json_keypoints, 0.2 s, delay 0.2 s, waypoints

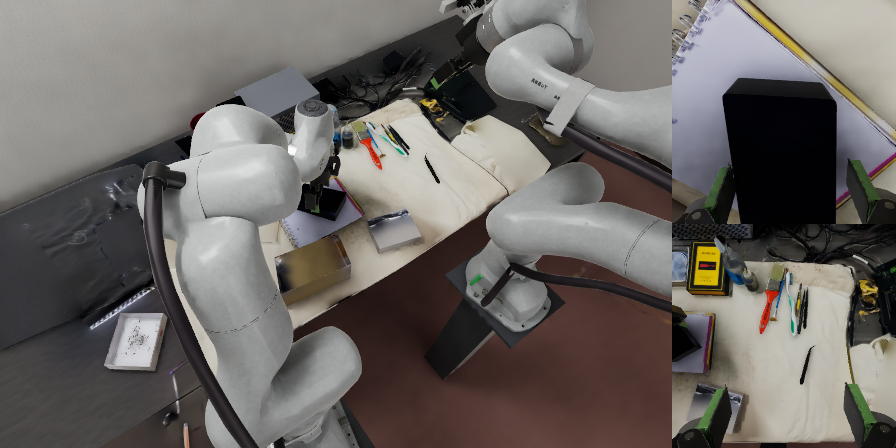R 354 -352 400, 49 0 -87, 3 -100 2, 88. L 450 -51 48, 0 -1 -100, 61 -79 0, 88. Camera -152 310 1056, 43 -30 -85, -57 -82 0
{"right": {"points": [295.0, -351.7, 504.3, 352.0, -298.6, 398.4, 355.5, -406.1, 401.0]}, "left": {"points": [450.1, -50.3, 167.7, 482.6, -93.5, 47.9, 416.8, -8.4, 47.6]}}

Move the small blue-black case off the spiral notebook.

{"left": {"points": [448.3, -49.1, 152.8, 480.9, -91.1, 32.6, 414.7, -6.3, 33.1]}}
